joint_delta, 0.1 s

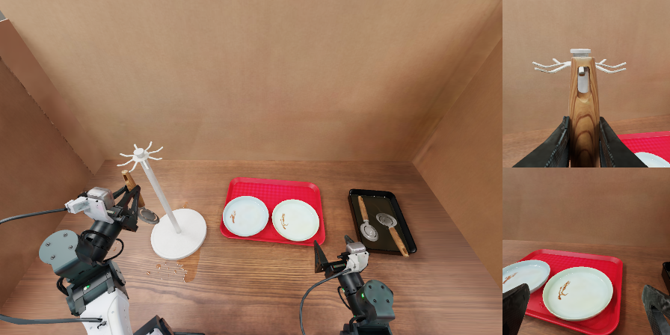R joints 1 1 0 0 -11 2, 236 -216 184, 98 19 -3, 19 -98 -4, 95. L joints 41 45 34 22 53 -11, 281 318 369, 97 -22 12, -22 -97 3, 24. Camera -54 8 808, 69 2 -72, 2 -100 -1

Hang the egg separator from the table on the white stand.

L500498504494500512497
